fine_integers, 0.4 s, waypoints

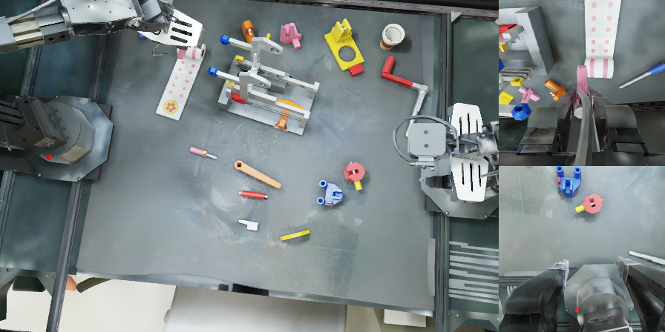R -36 -281 244, -1 25 -97, 100 2 -1, 50. L 209 194 149, 31 -22 -93, 28 95 -14, 12. Camera -196 22 919, 19 1 -98, 9 -100 1
-3566,-28131,24376,-20619,-21048,-2516,5014,20859,19430,14896,3665,27637,-2626,1157

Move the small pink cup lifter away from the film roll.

-3565,-28144,24351,-20627,-21044,-2498,5032,4995,16252,11180,7172,27913,-2402,0
